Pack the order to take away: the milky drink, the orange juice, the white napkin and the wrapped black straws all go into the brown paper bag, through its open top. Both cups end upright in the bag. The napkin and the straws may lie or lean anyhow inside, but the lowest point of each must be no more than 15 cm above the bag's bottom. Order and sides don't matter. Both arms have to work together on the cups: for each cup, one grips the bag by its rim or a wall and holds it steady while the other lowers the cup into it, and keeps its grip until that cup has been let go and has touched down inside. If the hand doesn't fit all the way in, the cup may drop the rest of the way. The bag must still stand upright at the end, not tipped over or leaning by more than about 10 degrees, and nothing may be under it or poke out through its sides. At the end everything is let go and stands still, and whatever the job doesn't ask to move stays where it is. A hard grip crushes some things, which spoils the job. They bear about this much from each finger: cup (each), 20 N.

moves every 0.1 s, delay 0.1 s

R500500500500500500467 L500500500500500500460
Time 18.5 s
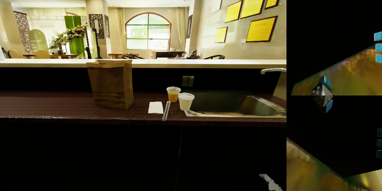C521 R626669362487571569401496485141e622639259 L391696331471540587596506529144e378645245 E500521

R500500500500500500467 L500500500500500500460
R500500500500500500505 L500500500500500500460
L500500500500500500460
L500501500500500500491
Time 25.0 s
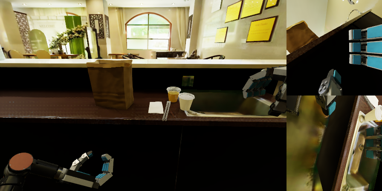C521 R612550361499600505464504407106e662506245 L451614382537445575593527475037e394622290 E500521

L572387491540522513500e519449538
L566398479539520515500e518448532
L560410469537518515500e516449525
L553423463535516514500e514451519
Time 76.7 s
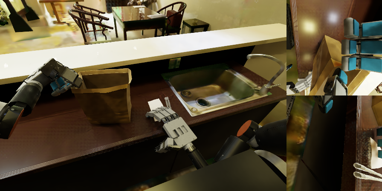C542 R519653340472595517491515402142e608621324 L434586358548586515430528565000e383594267 E482542

R499500478498499500500e493506493
R500496434495497499500e479518479
R505491408492495499500e470524468
R507491429493496500500e476518473
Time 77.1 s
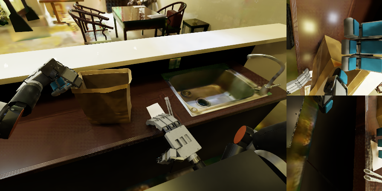C542 R521651317474596510494509401142e604624319 L434586358548586515430528565000e383594267 E482542

R503496471497498501500e490507488
R500499495
hold
hold
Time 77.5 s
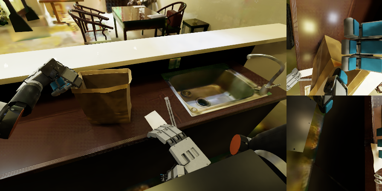C542 R521650309473596507496506400142e600628314 L434586358548586515430528565000e383594267 E482542

hold
hold
R501500496e503504495
R503500489e510511486
R504501489e511511485
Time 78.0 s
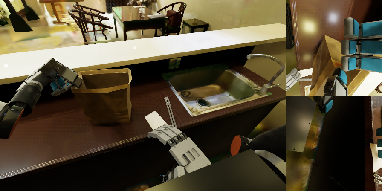C542 R522650307473596508496507400142e601629312 L434586358548586515430528565000e383594267 E482542

R502501495e506505493
hold
hold
hold
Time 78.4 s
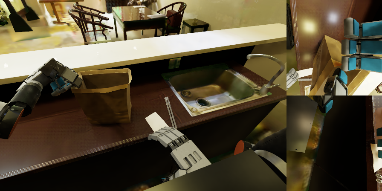C542 R522650306473596507496506400142e603631310 L434586358548586515430528565000e383594267 E482542

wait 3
R499498506503499501500e502498504
R498493522514497503500e508491515
R497488539526494505500e513483526
R498485549534491504500e518475533
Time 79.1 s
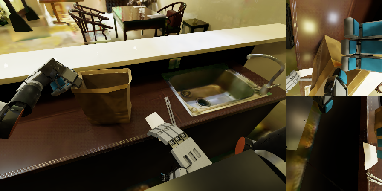C542 R521648312468593520499521402141e605628314 L434586358548586515430528565000e383594267 E482542

R502488553539487499500e521469536
R507495553538486494500e522465535
R512501550533488491500e520467528
R514505542526490489500e517472521
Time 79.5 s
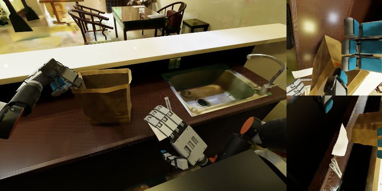C542 R523645336461568562522572434142e614615328 L434586358548586515430528565000e383594267 E482542

R511504527515495492500e511482512
R505501511506499497500e504494504
R501500502
hold
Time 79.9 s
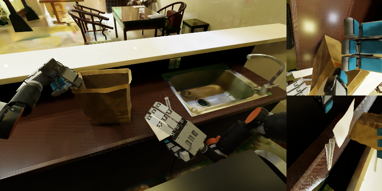C542 R526646343463562570530579446142e618609333 L434586358548586515430528565000e383594267 E482542

hold
hold
R500500500500500500460
R500500500500500500460
R500500500500500500460
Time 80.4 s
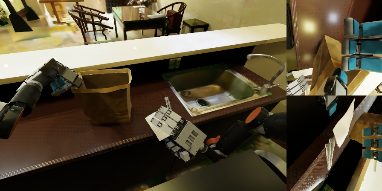C542 R526646343463562570530579446096e618609333 L434586358548586515430528565000e383594267 E482542

R500500500500500500460
R500500500500500500460
R500500500500500500460
R500500500500500500496
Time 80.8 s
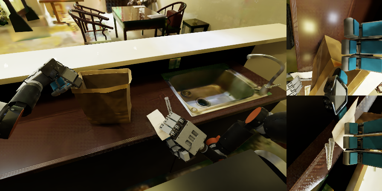C542 R526645343463561570530579446006e618609333 L434586358548586515430528565000e383594267 E482542

R500500500500500500492
hold
hold
hold
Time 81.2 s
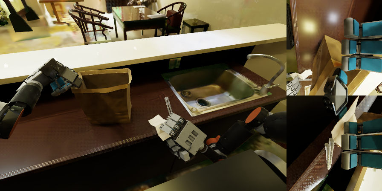C542 R526645343463561570530579446000e618609333 L434586358548586515430528565000e383594267 E482542

hold
hold
hold
hold
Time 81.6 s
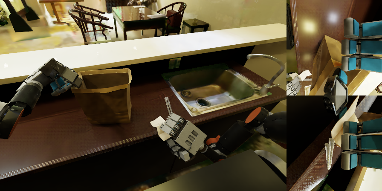C542 R526645343463561570530579446000e618608333 L434586358548586515430528565000e383594267 E482542

R499495501e501496502
R498481504e505487508
R498467506e508477513
R498460506e509472514
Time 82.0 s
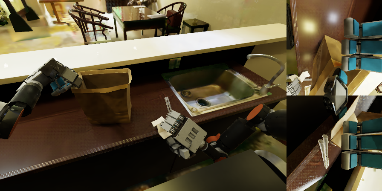C542 R525638344463562570530579446000e620604335 L434586358548586515430528565000e383594267 E482542

R498463504e509474512
R499475502e506483507
R500490501e503493503
hold
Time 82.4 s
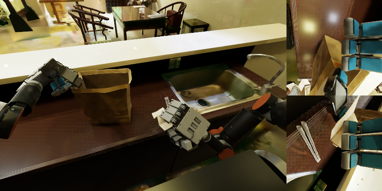C542 R525627346463561570530579446000e622596339 L434586358548586515430528565000e383594267 E482542

hold
hold
hold
hold
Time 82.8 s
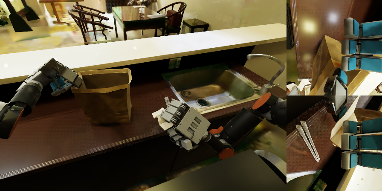C542 R525627346463561570530579446000e622595340 L434586358548586515430528565000e383594267 E482542

R498497504e500497501
R493487516500502500500e498488505
R486473532501504500500e496477510
R481458543502504500500e495466513
R478443549501505501500e494456514
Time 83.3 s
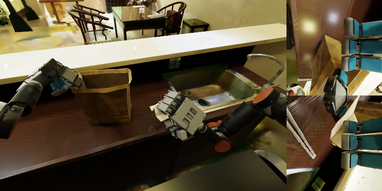C542 R519616358467561572528579445000e621585343 L434586358548586515430528565000e383594267 E482542

R477429550500505502500e494448512
R478418546500504503500e495443509
R479410537499504504500e496440504
R481405527498503505500e498439499
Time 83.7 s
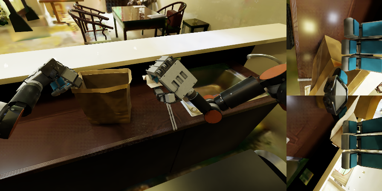C542 R509583378470562572521578442000e619563346 L434586358548586515430528565000e383594267 E482542

R484405514497500505500e500441493
R487411503497499505500e503445489
R490421495497498505500e502453487
R492435489497497504500e503462487
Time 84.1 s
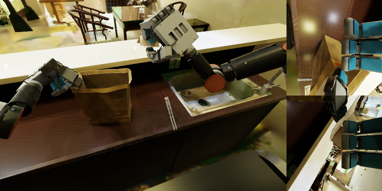C542 R503545381464564568516576437000e619540343 L434586358548586515430528565000e383594267 E482542

R495451489499498503500e503472489
R498472492e501484493
R499490497e501494497
hold
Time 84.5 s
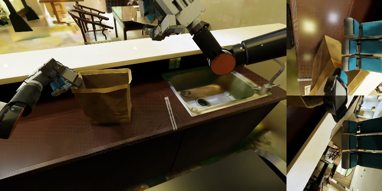C542 R502531378461564567515576436000e620531340 L434586358548586515430528565000e383594267 E482542

hold
hold
hold
R490504499498498498500e493498500
R464514495494495493500e475491499
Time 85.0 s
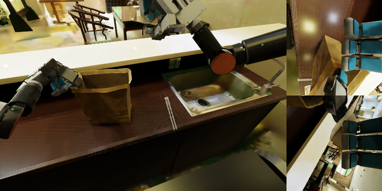C542 R500532378461566565517574435000e615529339 L434586358548586515430528565000e383594267 E482542

R438522488491492487500e453483495
R425523480489491485500e441478488
R428518473489492485500e440478482
R441511471491494488500e449481479
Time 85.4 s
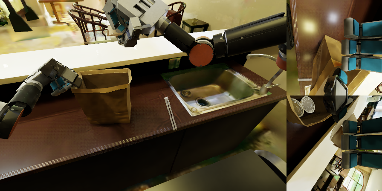C542 R470543370471583547540555427000e598523336 L434586358548586515429528565000e383594267 E482542

R464504479495497494500e467488484
R487501491e488496494
R498499499
hold
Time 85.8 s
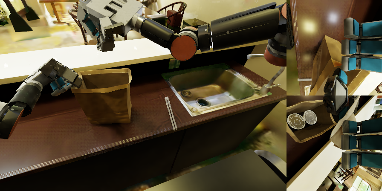C542 R461544365475587543545550426000e587519331 L434586358548586515429528565000e383594267 E482542

hold
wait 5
R499501499e499500500
R497502497498501500500e497500499
R495505495495502501500e494500497
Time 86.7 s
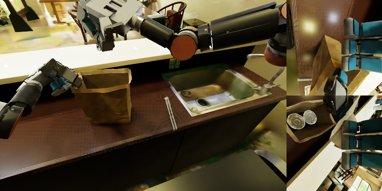C542 R461544365475587542544549425000e586519331 L434586358548586515429528565000e383594267 E482542

R494508493493503501500e491499496
R493511492492504500500e489499495
R493514492491505499500e486499493
R494519493490507498500e485499492
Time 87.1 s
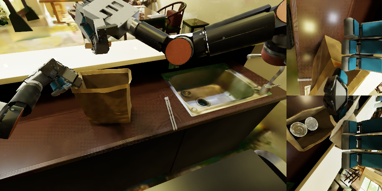C542 R458548362477592532539539416000e582519329 L434586358548586515429528565000e383594267 E482542

R496523493489508498500e484499492
R499527493489508496500e485499491
R501530494490508495500e485499491
R504532495491509495500e485499491
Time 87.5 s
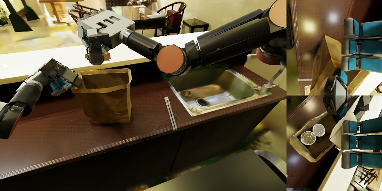C542 R458560360485597519528522407000e575518325 L434586358548586515429528565000e383594267 E482542

R507531495492508494500e487500491
R508529495492507494500e489500492
R508525496494507494500e490500493
R506518497496505495500e493500495
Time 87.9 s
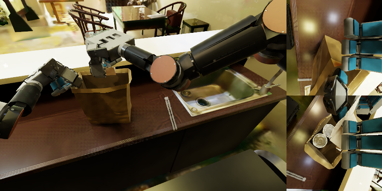C542 R461573358497600509518509402000e571518322 L434586358548586515429528565000e383594267 E482542

R503510497498502498500e496500497
R502504499e499500499
hold
hold
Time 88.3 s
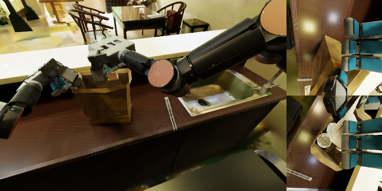C542 R462575358499600507516507402000e569518321 L434586358548586515429528565000e383594267 E482542

hold
hold
R500500500500500500540
R500500500500500500540
R500500500500500500540
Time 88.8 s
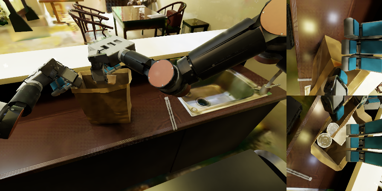C542 R462575358499600507516507402035e569518321 L434586358548586515429528565000e383594267 E482542

R500500500500500500540
R500500500500500500540
R500500500500500500540
R500500500500500500540
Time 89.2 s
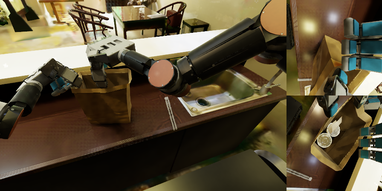C542 R462575358499600507516507402097e569518321 L434586358548586515429528565000e383594267 E482542

R500500500500500500540
R500500500500500500525
R500500500500500500509
hold
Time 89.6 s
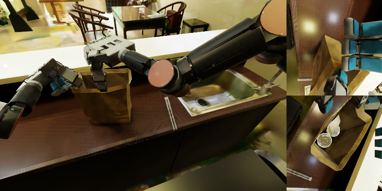C542 R462575358499600507516507402137e569518321 L434586358548586515429528565000e383594267 E482542

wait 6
Re500501501
R500501499500500502500e502504504
R500501498501499505500e504508509
R500500498502497507500e507511514
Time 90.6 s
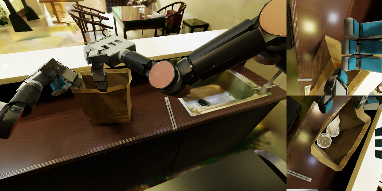C542 R462575357495600508517509402137e570520323 L434586358548586515429528565000e383594267 E482542

R500499495502497510500e509516518
R500495491502496513500e510519520
R500491486501494516500e513522521
R503486482500493519500e515524522
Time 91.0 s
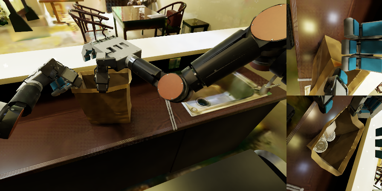C542 R462572353475596510521516404138e575527330 L434586358548586515429528565000e383594267 E482542

R506480478499492521500e516526521
R510475475498492523500e516527520
R515470473497492525500e516528518
R521465473497491525500e516527516
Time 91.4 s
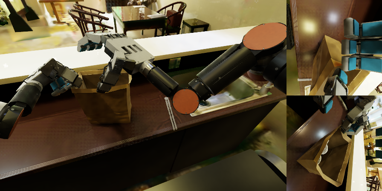C542 R466561342442581503527523406138e581538339 L434586358548587515429528565000e383594267 E482542

R525465475497491524500e517526514
R528466478496493523500e514524511
R530468481496493521500e513521508
R528473486497494518500e512518507
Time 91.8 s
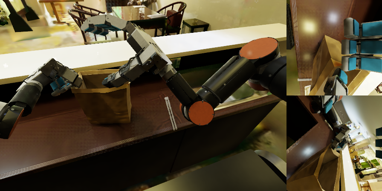C542 R478546331418557490530528409138e587547343 L434586358548587515429528565000e383594267 E482542

R523479491498496514500e508514504
R514488495498498508500e504508502
R506495498499500503500e501504501
R502498499
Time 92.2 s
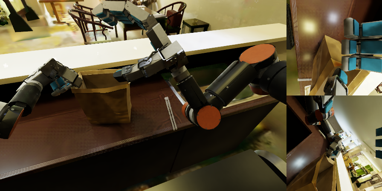C542 R484541329412546486530530409138e590551345 L434586358548587515429528565000e383594267 E482542

R502498500
R502498500
R502498500
R502498500
hold
R505511509501503498500e505506502
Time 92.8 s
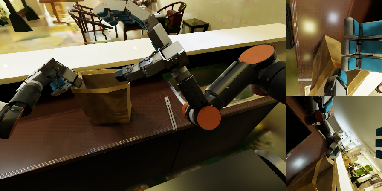C542 R484540329412545486530530409138e592554345 L434586358548587515429528565000e383594267 E482542

R517546534505511492500e518521506
R537589557509520484500e534539507
R561626563511525475500e548551504
R585647551513524468500e558555497
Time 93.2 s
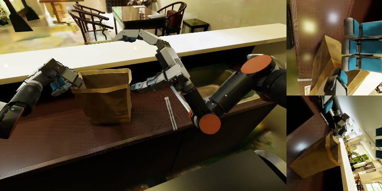C542 R500576350426565517512537408139e603566347 L434586358548587515429528565000e383594267 E482542

R554586523507512480500e535531496
R564586507506510478500e537528491
R604620497511512467500e554538482
R611611479507508466500e555533477
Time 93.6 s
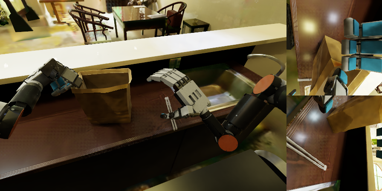C542 R535624356464584541512547413140e622581343 L434586358548587515429528565000e384594267 E482542

R592578472504504473500e543520479
R556542480502501485500e525510487
R520515492501500494500e509504495
R503503498
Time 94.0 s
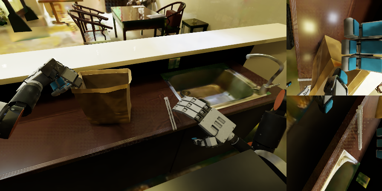C542 R562645348489588546522547414141e636589337 L434586358548587515429528565000e383594267 E482542

hold
hold
hold
R500509501e498506499
R499529504e493519496
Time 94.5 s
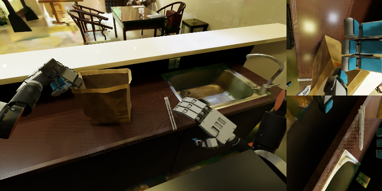C542 R562647348489588546522547415141e635591336 L434586358548587515429528565000e383594267 E482542

R498542506500499500500e489527493
R499534505e491522494
R500513501e497509497
R500503500
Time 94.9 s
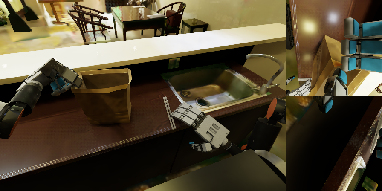C542 R561659350489588546522547415142e633598334 L434586358548587515429528565000e384594267 E482542

hold
hold
hold
hold
R501501480499499500500e496507497
